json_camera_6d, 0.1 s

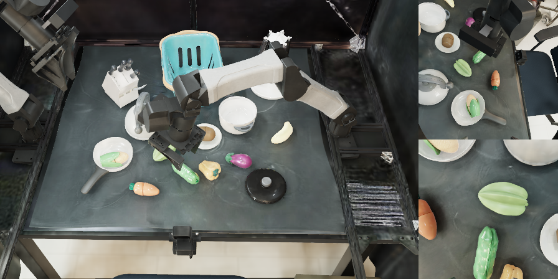R -60 52 1162, -22 49 84, 55 -65 53, 67. L -338 -139 1030, 64 64 42, -9 60 -79, 52. Camera 1036, 0 -62 -79
{"right": {"position": [-0.060, 0.052, 1.162], "rotation": [-0.807, -0.577, 0.127, 0.548, -0.650, 0.527], "gripper": 0.067}, "left": {"position": [-0.338, -0.139, 1.030], "rotation": [0.763, -0.472, -0.441, -0.086, 0.603, -0.793], "gripper": 0.052}}

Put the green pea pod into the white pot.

{"right": {"position": [-0.066, 0.070, 1.188], "rotation": [-0.807, -0.575, 0.130, 0.547, -0.647, 0.532], "gripper": 0.067}, "left": {"position": [-0.338, -0.139, 1.030], "rotation": [0.764, -0.473, -0.440, -0.084, 0.603, -0.794], "gripper": 0.052}}
